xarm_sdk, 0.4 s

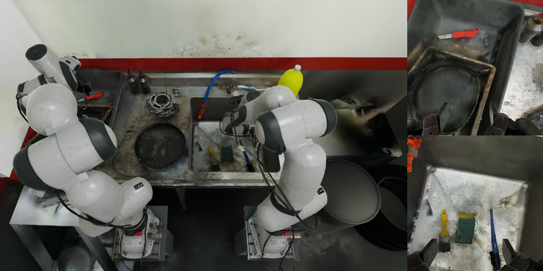R 517 -194 362, 24 4 -97, 18 -98 0, 89. L 514 570 609, 25 7 -97, 26 -97 0, 61. Camera -185 11 1518, 47 -1 -88, 0 -100 1
right.set_servo_cartesian([517.0, -193.7, 362.5, 179.9, -14.2, 10.1])
right.set_gripper_position(850)
left.set_servo_cartesian([514.1, 569.7, 608.8, 179.9, -14.9, 15.1])
left.set_gripper_position(577)

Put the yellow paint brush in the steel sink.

right.set_servo_cartesian([516.1, -191.5, 359.7, 180.0, -14.4, 10.1])
right.set_gripper_position(847)
left.set_gripper_position(574)
